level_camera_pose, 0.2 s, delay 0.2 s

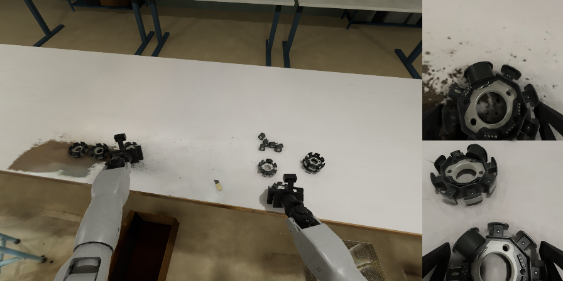R 284 816 361, 1 62 79, 100 0 -1, 89. L -390 819 554, -15 61 77, 98 -1 20, 89. Base. Head 0 53. Camera 836, 0 80 60, 100 1 0
R571704340501562579600500499089 L403705389485561577598499520089 B500500500 E500500

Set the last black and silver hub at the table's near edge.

R568695339500561580600501500090 L402704391485561578598499520067
